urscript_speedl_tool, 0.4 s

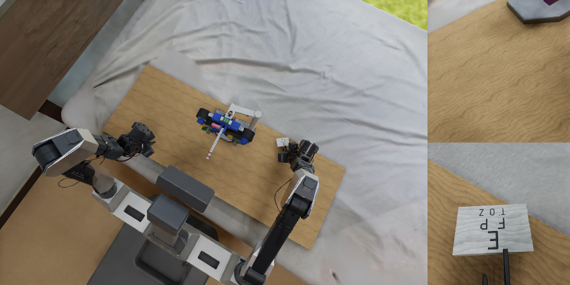R 352 1174 228, -5 89 46, 100 0 9, 17. L -261 1038 252, 29 88 36, 56 15 -82, 21. Camera 1229, 0 97 23, 100 0 0

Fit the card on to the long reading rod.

speedl(in_tool([-0.043, -0.169, -0.072, 0.53, -0.03, 0.11]), a=5) # right
rq_move(255) # right
speedl(in_tool([0.099, 0.199, 0.054, 0.12, 0.30, 1.20]), a=5) # left
rq_move(201) # left
